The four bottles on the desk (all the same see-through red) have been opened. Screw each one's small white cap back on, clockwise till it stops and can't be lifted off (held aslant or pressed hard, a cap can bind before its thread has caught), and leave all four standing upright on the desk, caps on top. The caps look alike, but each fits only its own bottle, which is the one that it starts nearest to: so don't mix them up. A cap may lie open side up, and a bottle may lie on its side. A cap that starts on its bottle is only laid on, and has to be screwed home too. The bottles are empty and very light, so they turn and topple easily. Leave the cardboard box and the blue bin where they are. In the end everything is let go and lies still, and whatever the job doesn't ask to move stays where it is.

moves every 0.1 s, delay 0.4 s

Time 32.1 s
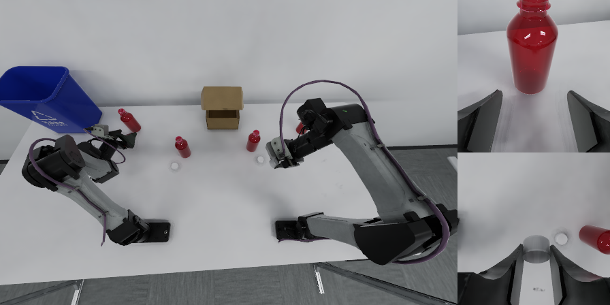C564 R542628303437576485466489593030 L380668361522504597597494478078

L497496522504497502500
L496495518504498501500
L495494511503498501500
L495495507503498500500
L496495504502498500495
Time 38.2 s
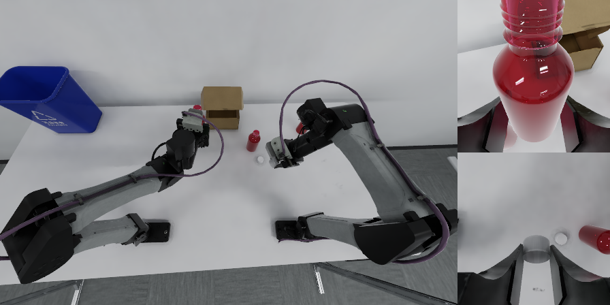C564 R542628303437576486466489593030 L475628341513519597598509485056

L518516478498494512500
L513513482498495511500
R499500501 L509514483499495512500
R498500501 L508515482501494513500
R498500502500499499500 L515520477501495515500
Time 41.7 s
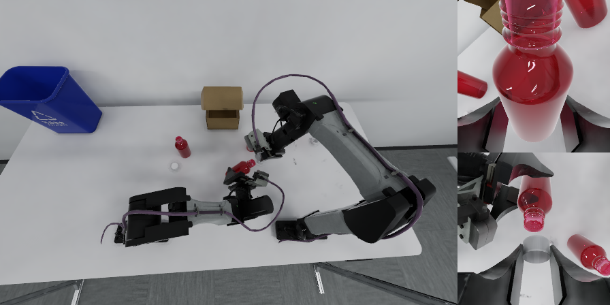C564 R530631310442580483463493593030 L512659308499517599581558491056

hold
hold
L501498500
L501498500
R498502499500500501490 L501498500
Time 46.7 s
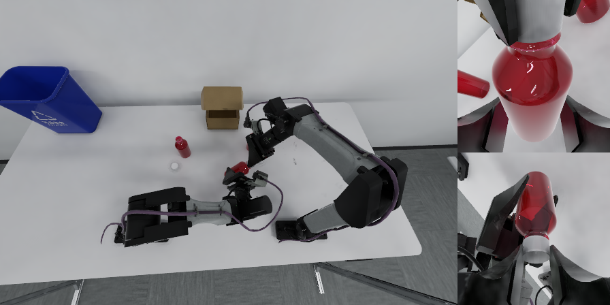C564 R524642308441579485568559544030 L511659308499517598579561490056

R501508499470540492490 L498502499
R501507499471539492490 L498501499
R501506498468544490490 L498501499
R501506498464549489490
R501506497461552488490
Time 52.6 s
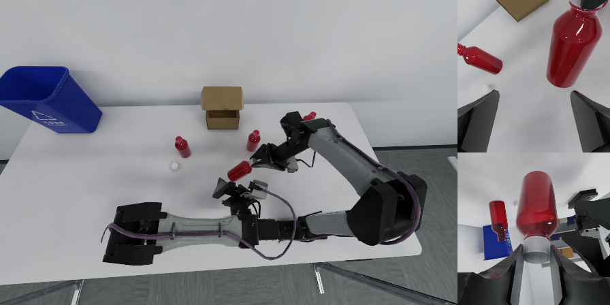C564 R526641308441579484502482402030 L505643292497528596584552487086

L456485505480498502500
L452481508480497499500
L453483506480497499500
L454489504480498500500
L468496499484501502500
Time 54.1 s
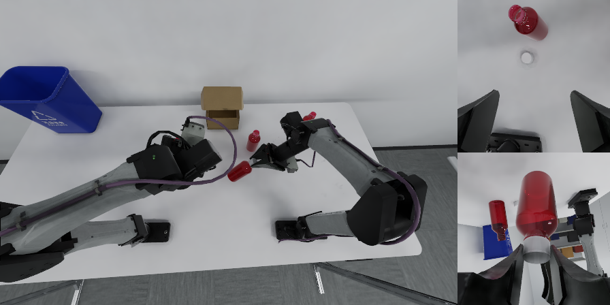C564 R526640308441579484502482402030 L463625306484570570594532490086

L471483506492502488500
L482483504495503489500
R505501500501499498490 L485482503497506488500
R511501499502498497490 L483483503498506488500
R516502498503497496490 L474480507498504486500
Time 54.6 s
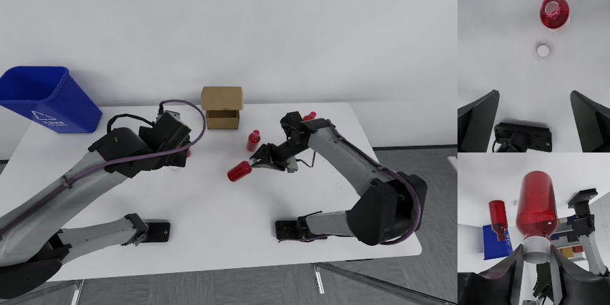C564 R526640308441579484502482402030 L447623310482579559597525497086

R515502498502498496490 L485480505501506488500
R526503496504496493490 L489480505502508488500
R537504493506493490490 L489482504503509488500
R546504492507492487490 L482480507504507488500
R550502489508490486490 L488480506505508489500
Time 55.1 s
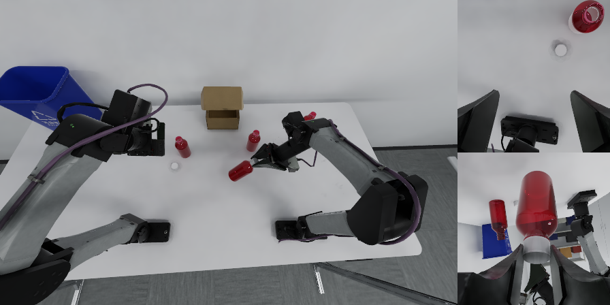C564 R527640308441579485503484401030 L434621313484584552599517504086

R550499487509487485490 L498481505506511490500
R552497487510486485490 L503484505505511491500
R540496489509488487490 L506486504505510493500
R541495489508487487490 L509486504505509494500
R544494489508486486490 L512488504505509495500
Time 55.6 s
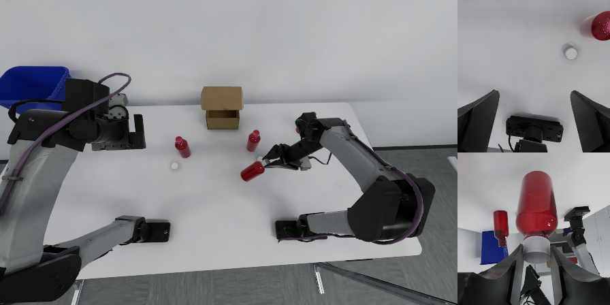C564 R541643308448584488506489401030 L420617315489585551599507509086

R551493489508486485490 L512489503505508495500
R542493490507488487490 L511489503505507496500
R542493488506487486490 L511489503505506496500
R544493488506486486490 L509490503504505496500
R552493488506486484490 L507491502504504497500
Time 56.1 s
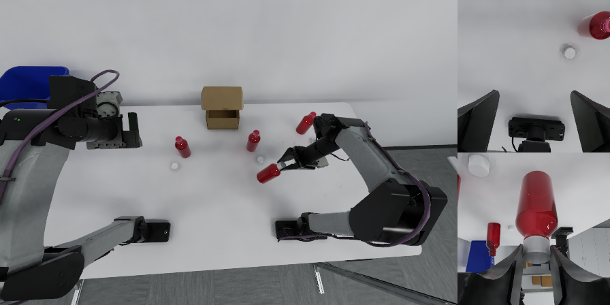C564 R556644306458590491517498401030 L419616315494585552600504506086

R543493489505488486490 L505494501503503498500
R543494488504487485490 L502497501
R545493487504486485490 L501497501
R553493487504486483490 L500498501
R544493489503488485490 L499499502
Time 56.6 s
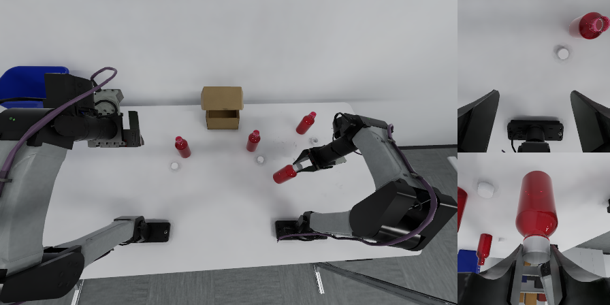C564 R572644305469595495527504404030 L421614316499584554600500501086

R540493489502488485490 L499499502
R538494490501489486490 L499500502
R539494492501490486490 L499500502
R537494493501491487490 L499500502
R533494495501492488490 L499500502
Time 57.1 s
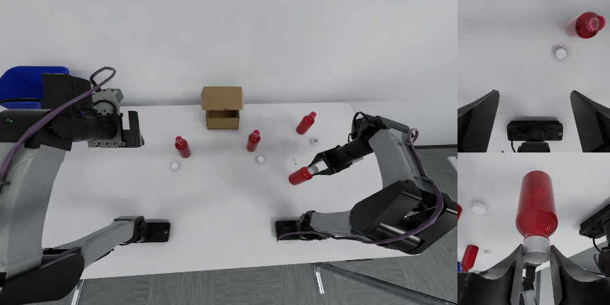C564 R586644303480598498538506408030 L422614316501584555600499500086

R528495497501494489490
R526496498501495489490
R525496500501495489490
R525496500501496489490
R525495500501497489490
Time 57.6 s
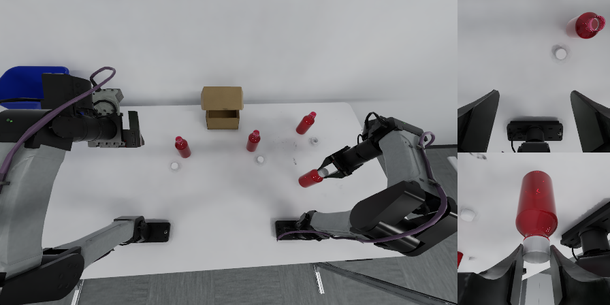C564 R595643300487599499547505412030 L422614316501584555600499500086

R526495501501497490490
R525495501501497490490
R522495502501498490490
R518496502500498491490
R516496502500499492490
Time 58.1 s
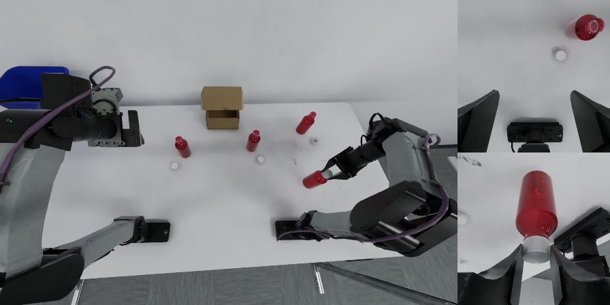C564 R598644299490600499550504414030 L421613316501583556600499500086

R516496502500499492490
R516496502500499492490
R514496502500500493490
R510498501499500495490
R505500500
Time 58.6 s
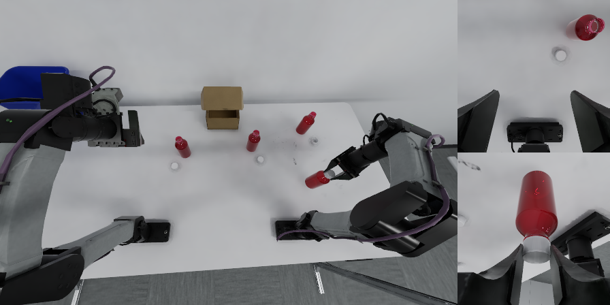C564 R600644299492600500552504415030 L421613316501583556600499500086

R502501500
hold
hold
hold
hold
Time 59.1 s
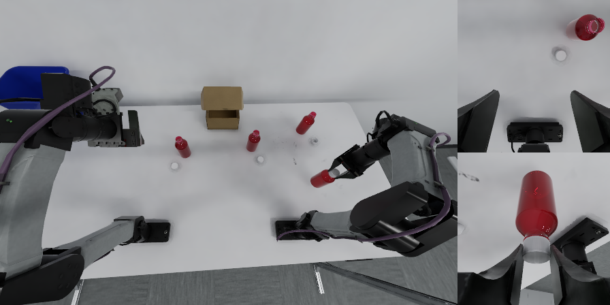C564 R604642299499600500553500415030 L421613316501583555600499500086

R499502501 L507501502500502498500
R499504501 L513502503501505497500
R499508500 L527503507503510493495
R499512499 L540504510504514489495
R498513498 L539502510504514489495
R496514497 L543501511505516487494
R496514496 L547500511505517486495
R496514496 L545501510504516487500
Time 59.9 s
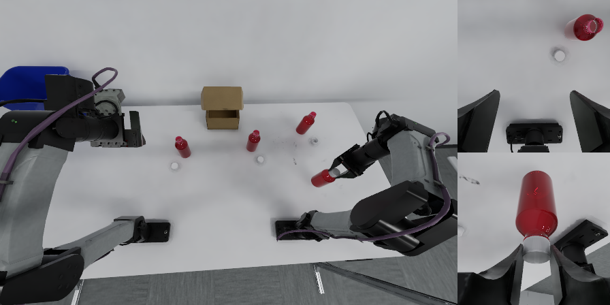C564 R605643300500600500553500415030 L423615317504583556600498497083

R496512496 L549500510505518486495
R496511496 L552501510505519485495
R496510496 L547502509503517486500
R495509495498500503490 L550502508503518485495
R495507495498500503490 L552503510503519485495
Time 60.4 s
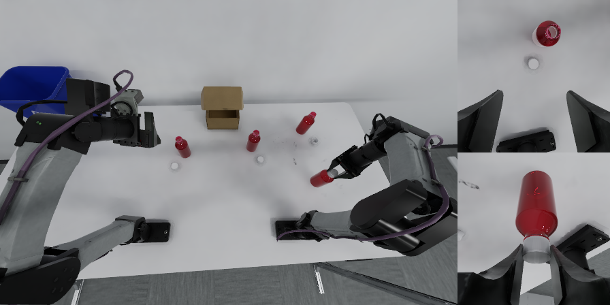C564 R605646301501600501553500415030 L436617320523579557597486480076

R495507495498500503490 L548505507502518487500
R495506495498500503526 L550504507502519486495
R495506495499500503526 L553503506503520484495
R495505495499500502520 L546502505503518486500
R496503497 L549503503503520485495
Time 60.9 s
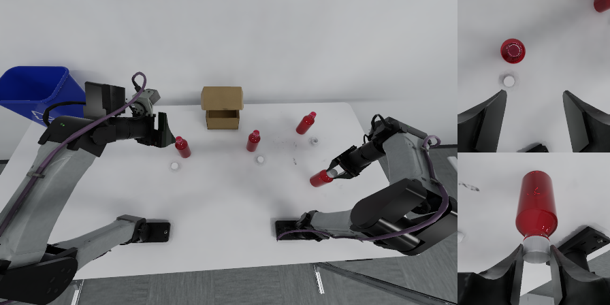C564 R605647301501600501553501415030 L451618323544571555589475461068

R498501499 L552502503503521484495
L546501502502519487500
L548502500503520486494
L550502499504522484495
L542501498503518487500
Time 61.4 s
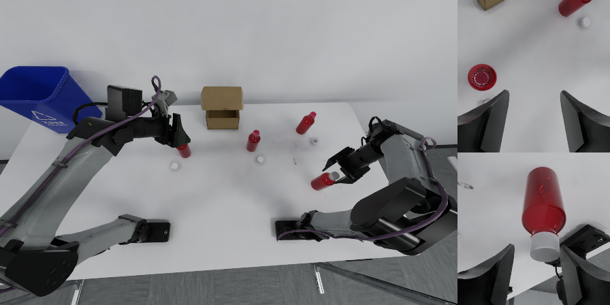C564 R605649299499600499552499415055 L464621325563561548576466444060

R499494500 L544502497503520486500
R499489500 L546501497504522484500
R502479503501501500500 L551503494504525482500
R504469507501502499500 L552505493504527481500
R511466518501506498500 L548502491505527481500
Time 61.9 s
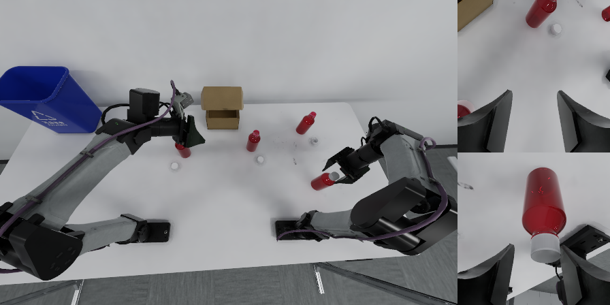C564 R605649299499600499552499415055 L477623327578551537559460430054

R515472524499509498500 L544498490506527480500
R512484519496509500500 L533496490505522484500
R511495522495512500500 L528496489504520486500
R512500526495515500500 L525497488503520487500
R515501533496516498500 L525500488503521487500
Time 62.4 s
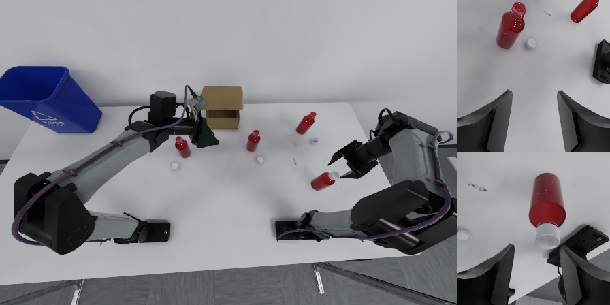C564 R608641304503600504551502414055 L493626328593533518532457415054

R514508537496517498500 L524503488502521488500
R511512537495518499500 L521502488503522488500
R510515537495519499500 L520499487504522488500
R509519537495520500500 L517497488505522489500
R506522536496520500500 L515495489505521490500
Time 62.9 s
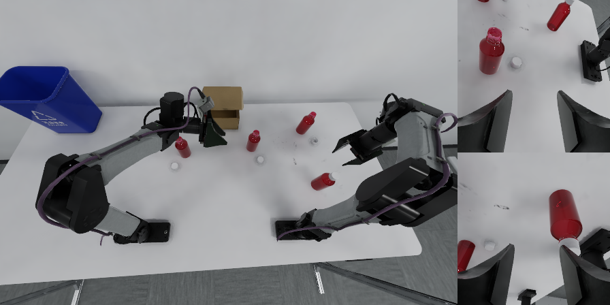C564 R613640315502600503540502408055 L500626328598519503510461409054

R505524536496520500500 L513494490506521491500
R504525538497519500500 L511495491505518493500
R504526541498519499500 L509497491504516495500
R503526541499519499500 L508499491502514496500
R502518531500515499500 L507501492500511498500
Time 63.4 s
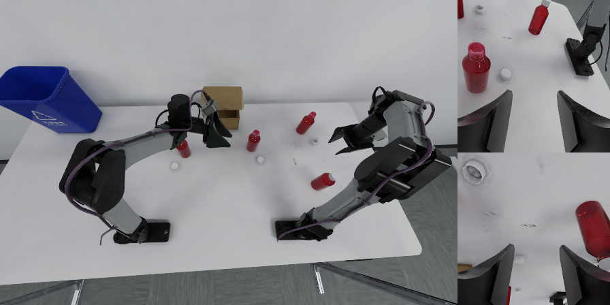C564 R616647331500600498519498402055 L505628327598506483486467407054

R502516529501513499500 L507503493499509499500
R502514528502512499500 L507503493498507500500
R502514529502511499500 L507503494498506500500
R500515527501510499500 L507504495497506501500
R499514523501509500500 L506505496497504501500
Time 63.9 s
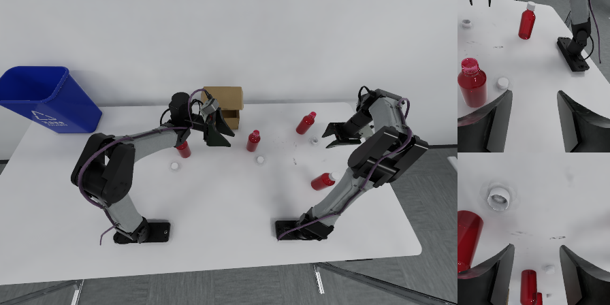C564 R617657343499600496500496400055 L506626326596501472474474407054

R499511519501507500500 L503503498498502501500
R499509517501506500500 L500502499
R499508517501505500500 L500501500
R498508517501505500500
R498509517501505500500
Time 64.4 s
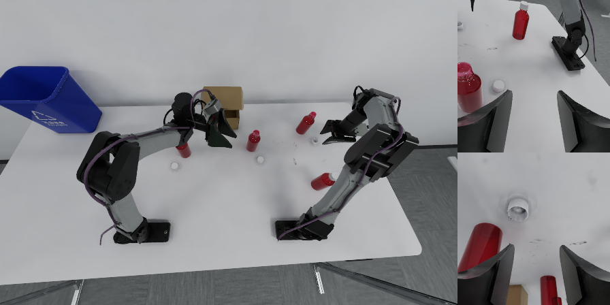C564 R618661350499600497489497401055 L508626325595500468469473409054

R498510516501505500500
R498508514501504500500
R497507512
R497505510
R497505510
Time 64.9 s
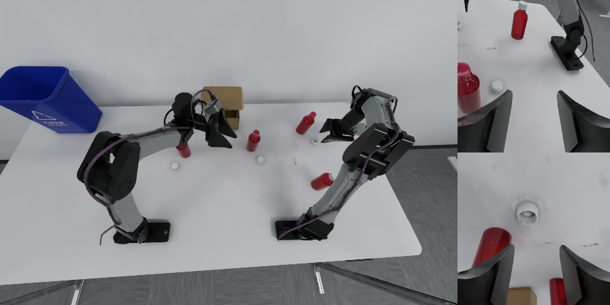C564 R619663353500600499484499401055 L508626325594500467468473409054

R497505509
R497505509
R496504507
R497503504
hold
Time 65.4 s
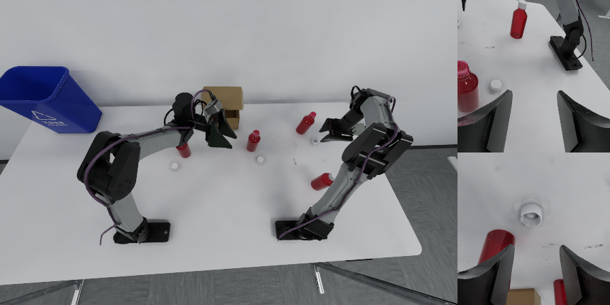C564 R619663354500600499482499402055 L508627325594500467468472409054

hold
hold
hold
hold
R500504499
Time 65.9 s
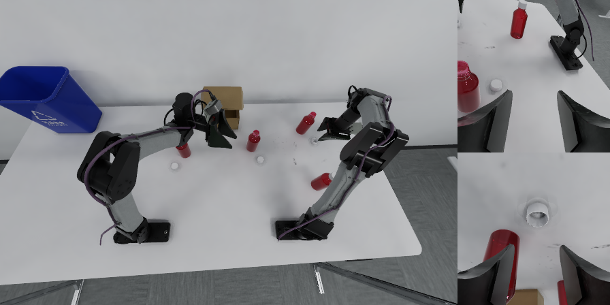C564 R618665357500600500481500402055 L508627325594501467468472409054

R500508499
R499518499
R497527499
R496532497
R497531499
R498527501
R498525500
R497521499
R497517498
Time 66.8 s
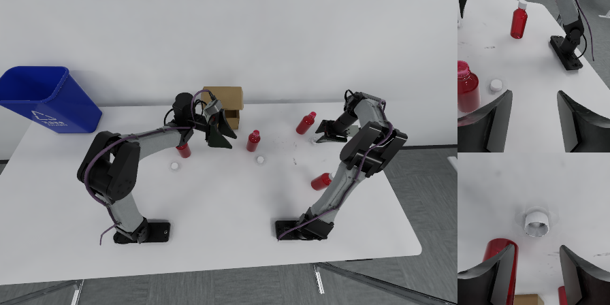C564 R617670356500600499481499402055 L508627325594501467468472409054

R497512498
R497510498
R496509496498499501494
R496508496498500501494
R496507496498500501488
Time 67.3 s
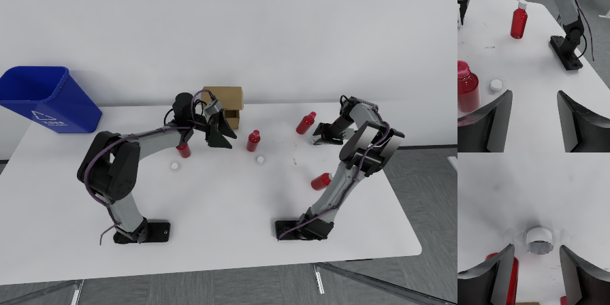C564 R618676357500600500481501402055 L508627325594501467468472409054

R496506496498499501488
R496506496498499501488
R497505496499499501488
R498503497499500501488
R500501499500500500488
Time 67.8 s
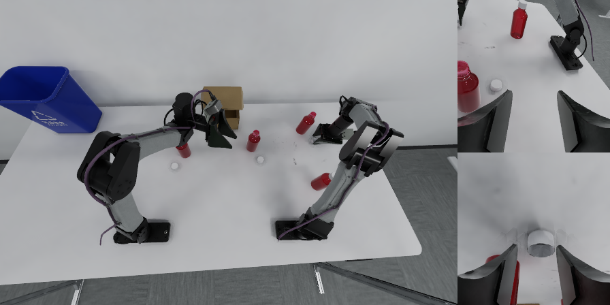C564 R618677358500600501481501402047 L508627325594501467468472409054

R500500500500500500488
R500500500500500500494
R500500500500500500494
R500495498500500500494
R499490497500500500504
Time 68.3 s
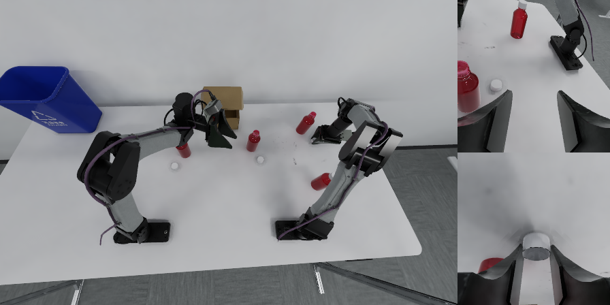C564 R617679357500600499481499402031 L508627325594501467468472409054

R492477492503499502500
R486465487505498504500
R487466488505498504500
R483457492510497504500
R478453491514496505500
R473451488515495507500
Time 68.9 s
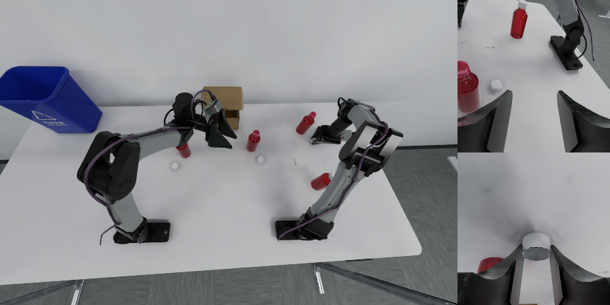C564 R616679356499600499481499402031 L508627325594501467468472409054

R471450494519495507500
R468453498522494507500
R467458498521494507500
R464460500523494507500
R462461503524493507500
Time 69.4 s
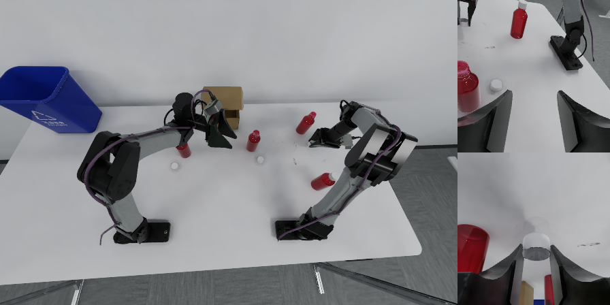C564 R607671348489599502483501401031 L508627325594501467468472409054

R464463504523494507500
R464462506524493507500
R462463507526493508500
R466466506523494507500
R465464507524494508500
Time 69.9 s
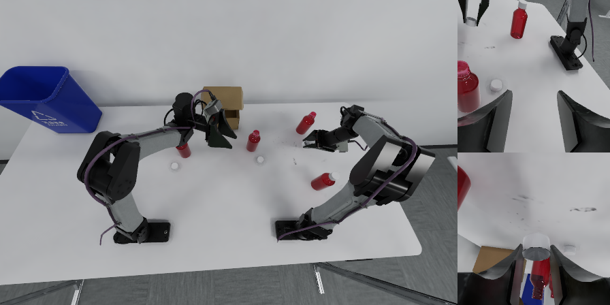C564 R594662342477596519487516402031 L508627325594501467468472409054

R463463508526494509500
R468466507523495508500
R466464507524494509500
R465462508526493510500
R470465507523494509500
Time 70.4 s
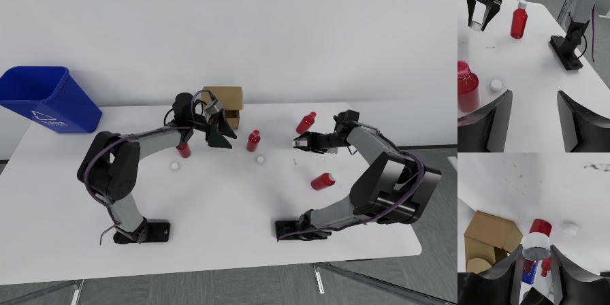C564 R578655339463586535492535407031 L508627325594501467468472409054

R468462506524493510500
R466460506526491511500
R472464504523493509500
R470461503524491510500
R468458502526490511500
